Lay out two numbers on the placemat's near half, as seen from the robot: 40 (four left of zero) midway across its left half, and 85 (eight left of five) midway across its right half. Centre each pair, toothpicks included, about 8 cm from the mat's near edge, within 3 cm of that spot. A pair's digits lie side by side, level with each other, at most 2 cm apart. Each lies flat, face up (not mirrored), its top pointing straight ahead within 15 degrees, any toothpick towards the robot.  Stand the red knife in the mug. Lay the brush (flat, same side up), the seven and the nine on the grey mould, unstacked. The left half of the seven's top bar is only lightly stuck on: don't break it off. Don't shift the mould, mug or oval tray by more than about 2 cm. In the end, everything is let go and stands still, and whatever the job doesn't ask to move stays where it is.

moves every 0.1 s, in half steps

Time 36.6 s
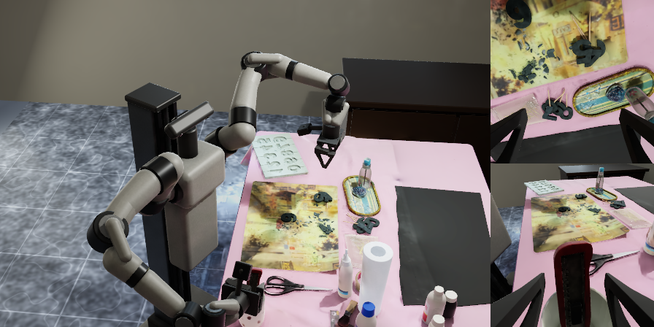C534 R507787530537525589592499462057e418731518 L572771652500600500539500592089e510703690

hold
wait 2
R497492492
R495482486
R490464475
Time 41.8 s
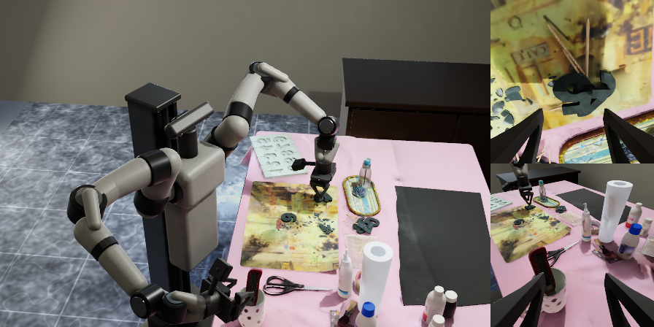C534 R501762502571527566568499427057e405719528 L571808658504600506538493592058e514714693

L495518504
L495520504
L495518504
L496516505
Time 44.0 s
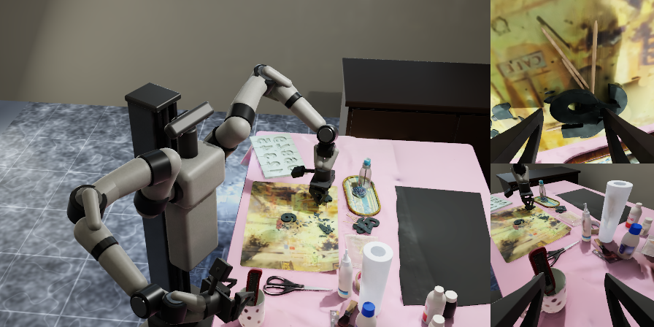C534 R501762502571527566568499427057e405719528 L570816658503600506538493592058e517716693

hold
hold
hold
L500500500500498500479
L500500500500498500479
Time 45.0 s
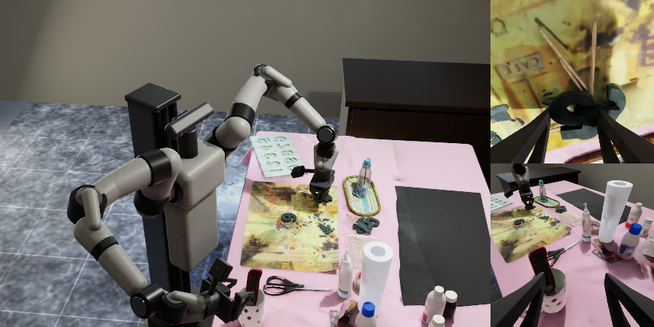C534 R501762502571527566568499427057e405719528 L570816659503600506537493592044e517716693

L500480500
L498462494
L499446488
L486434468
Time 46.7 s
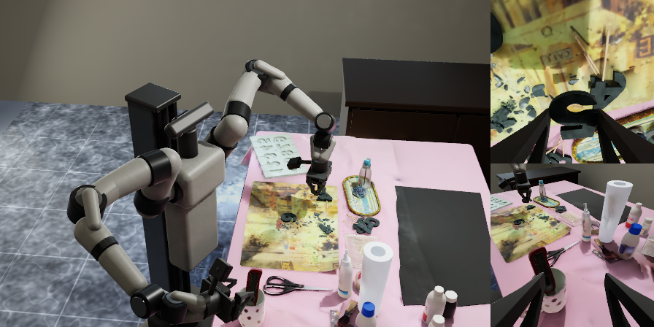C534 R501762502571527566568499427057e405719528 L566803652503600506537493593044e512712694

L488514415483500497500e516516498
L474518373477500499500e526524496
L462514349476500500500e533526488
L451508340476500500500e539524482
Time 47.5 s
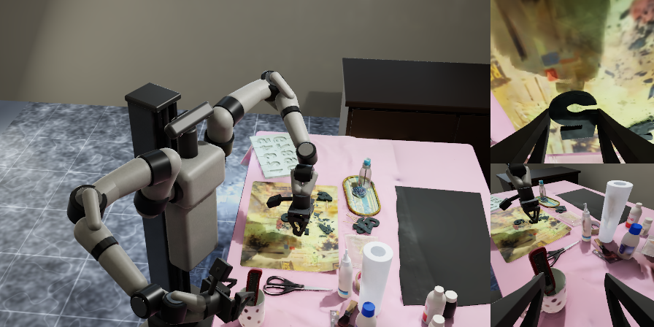C534 R501762502571527566568499427057e405719528 L544809603501599487531512594044e524719686

L403510437511500505500e532492449
L410512461514500505500e525488452
L427512484517498503500e517488458
L448510496514498499500e511488467
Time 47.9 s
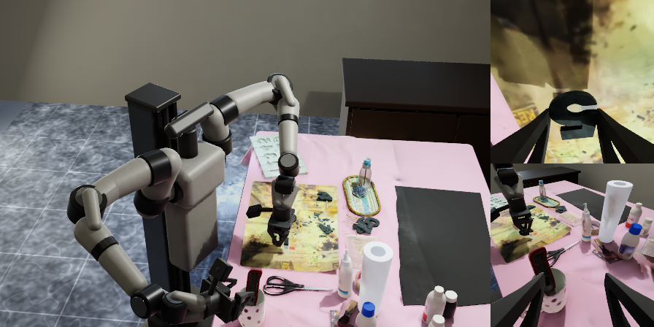C534 R501762502571527566568499427057e405719528 L529812597498600497529503596044e529717677

L464506499508500501500e505492479
L484502499e503496490
L493502500
L496502501
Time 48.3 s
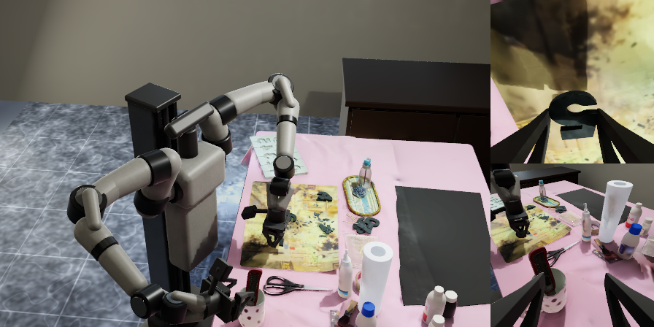C534 R501762502571527566568499427057e405719528 L526812597498600499529501596044e529716675

L496502501
hold
L496502501
L496502501
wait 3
L499510498
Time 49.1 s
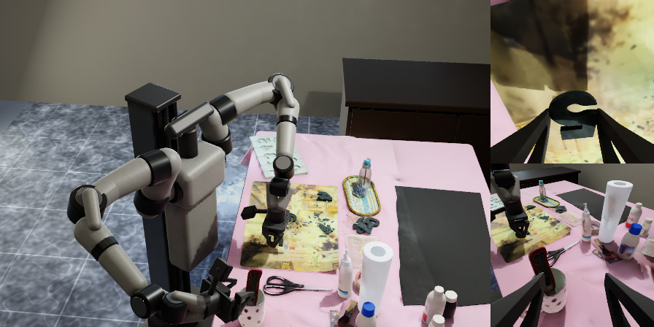C534 R501762502571527566568499427057e405719528 L525812597498600500529501596044e530716675

L500520500499502498500
L502526499
L502528499
L502528499
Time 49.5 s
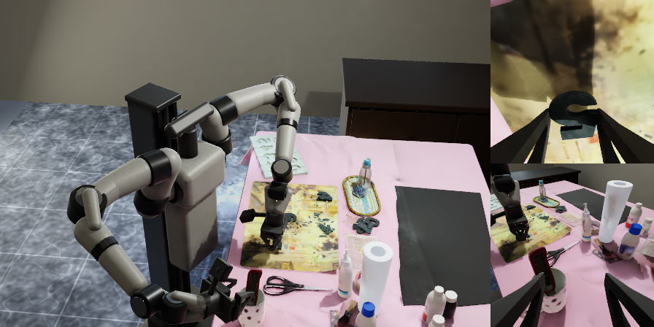C534 R501762502571527566568499427057e405719528 L525816597498600499531501595044e531717673

L506526501e505498484
L506518501e502494486
L509504496
L509498496
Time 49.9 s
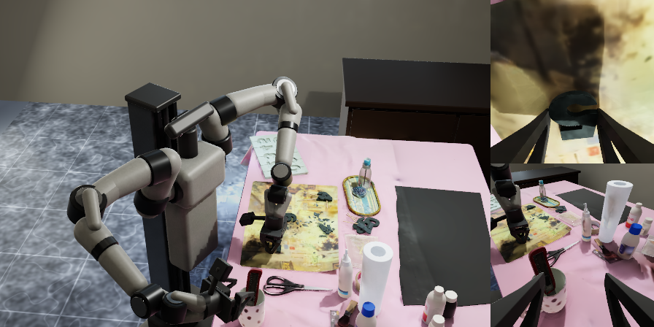C534 R501762502571527566568499427057e405719528 L524819598498600500531501595044e532717671

L508500497
L508500497497498500514
L508500497497498500510
L507500500499500498505
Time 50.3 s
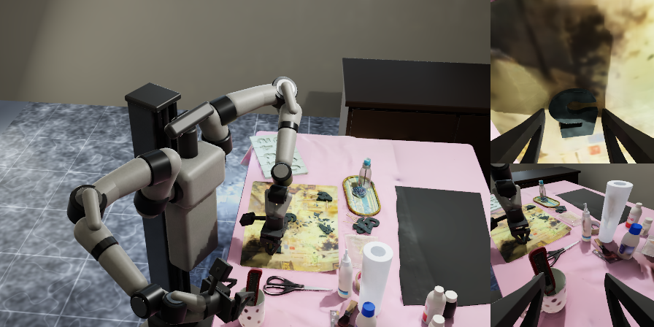C534 R501762502571527566568499427057e405719528 L525819597498600499531501595054e532717671

L506500501
hold
hold
L500490500
L500478500
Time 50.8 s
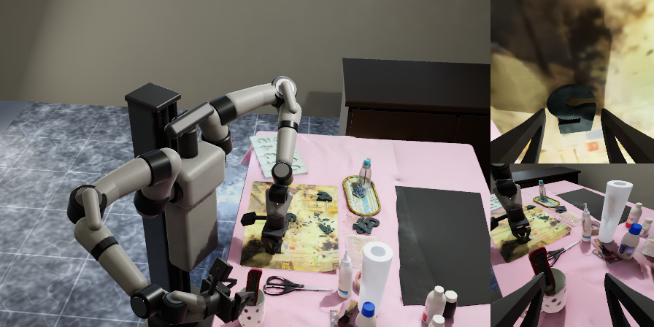C534 R501762502571527566568499427057e405719528 L526818597499600499530502596053e531716672

L500462497500500500492
L499452496501502502492
L509436479
L521428465
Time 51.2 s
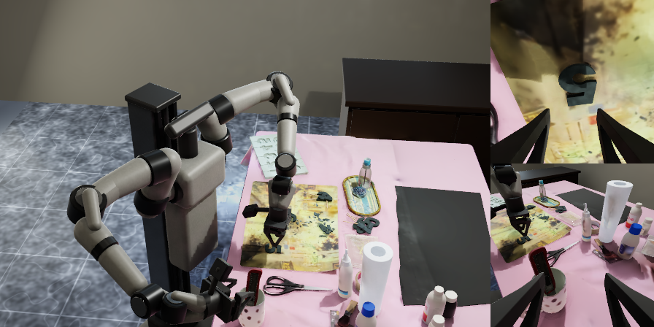C534 R501762502571527566568499427057e405719528 L528807594497600498529502596045e529713674

L518456474e493480487
L505490496e494488492
L491504504
L494500499
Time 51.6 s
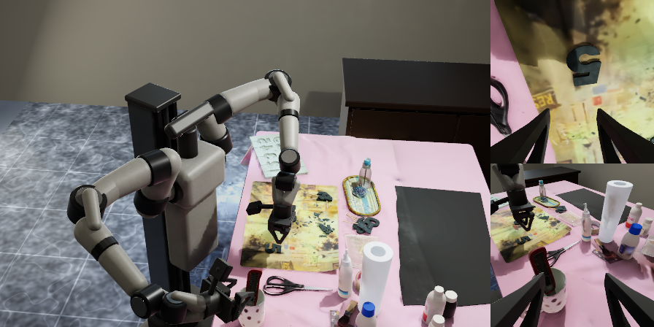C534 R501762502571527566568499427057e405719528 L530804592499600499529502596045e528711672

L494500499
L494502499
hold
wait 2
L509502496500498497500e502500496
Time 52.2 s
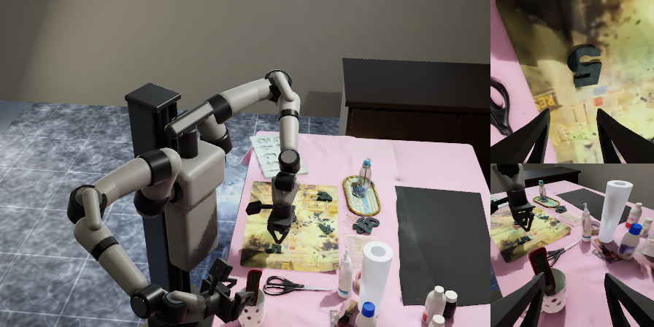C534 R501762502571527566568499427057e405719528 L529804592498600499530501595045e529711671

L535502480503492490500e514500478
L571502456504482482500e526500451
L597496432507476475500e536504427
L601492412507472473500e539508407
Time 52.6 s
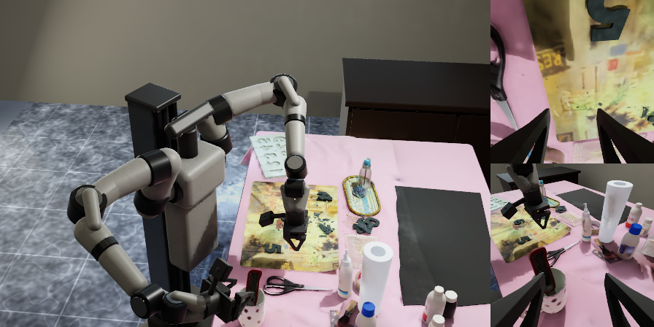C534 R501762502570527566568499427057e405719528 L545803582512599502517496599045e533711661

L591486394503468473500e537512394
L574482384500466476500e529516387
L551478384499466481500e519518387
L529480390498468487500e511520393
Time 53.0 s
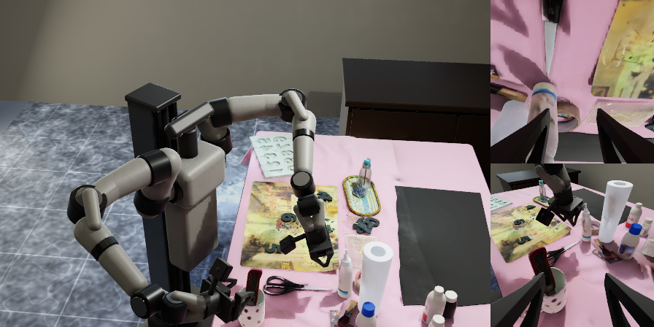C534 R501762502570527566568499427057e405719528 L561797559528596506491497600045e538713640

L510484404497472492500e503520409
L497490428496476498500e498516430
L494498457497484500500e498512457
L497502485500494500500e500508483
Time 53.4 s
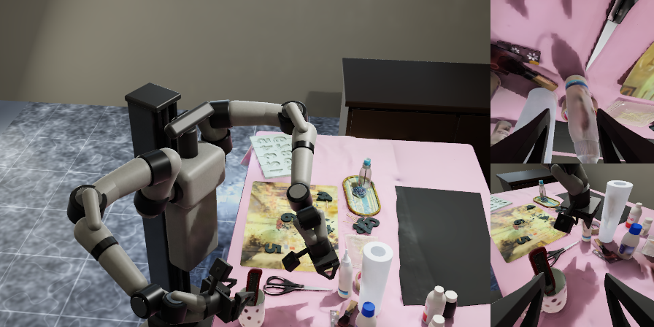C534 R501762502571527566568499427057e405719528 L561795546530595507478500598045e538716628

hold
L502502503
L502502503
L502502503
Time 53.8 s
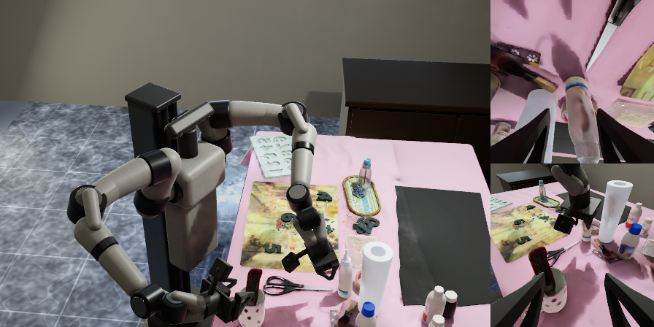C534 R501762502571527566568499427057e405719528 L560795546530595507478500597045e538716627

hold
hold
hold
L508502494499494498500e503506493
L525508477496482495500e504520472
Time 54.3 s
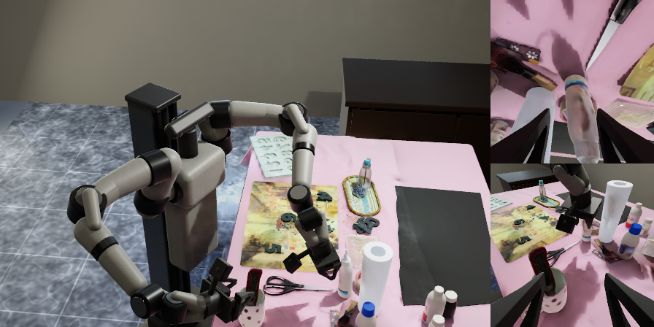C534 R501762502571527566568499427057e405719528 L563795545530595508473501596045e538718625

L539518452494468492500e503540443
L537530436490458490500e498556420
L527542431487448492500e491568410
L510550439488444497500e480574408
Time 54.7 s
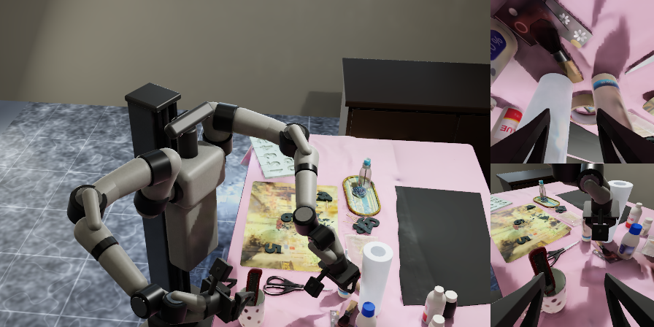C534 R501762502570527566568499427057e405719528 L573800535534593512441511580045e537728612

L492554449488444501500e471570412
L476556463491448504500e468562425
L470546475494460505500e468548442
L472532486498476504500e478528466
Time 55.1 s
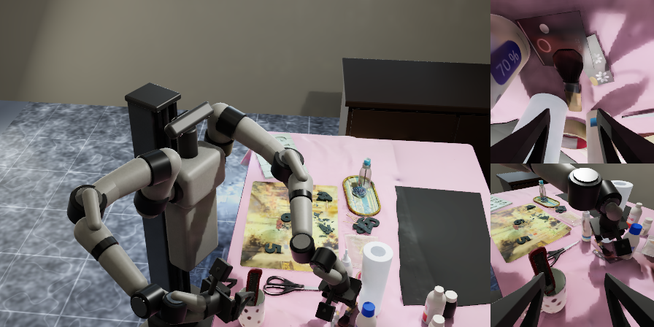C534 R501762502570527566568499427057e405719528 L571809529528595517417514555045e532738599

L484512492498492501500e489512485
L494502495
L498500497
L499498496
